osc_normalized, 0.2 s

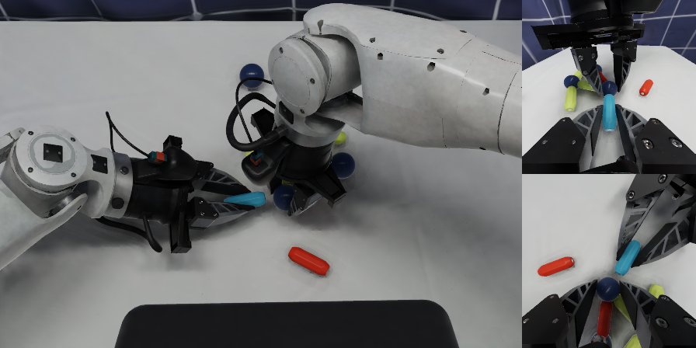R 408 -12 24, -13 16 -98, 77 64 0, 34. L 398 47 25, 10 -86 -50, -99 -12 0, 18. Camera 4 3 854, 46 2 -89, 1 -100 -2

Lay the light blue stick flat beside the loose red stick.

[0.000, 0.000, 0.000, 0.000, 0.000, 0.000, 0.45, 0.001, 0.003, 0.011, 0.000, 0.000, 0.000, 0.86]
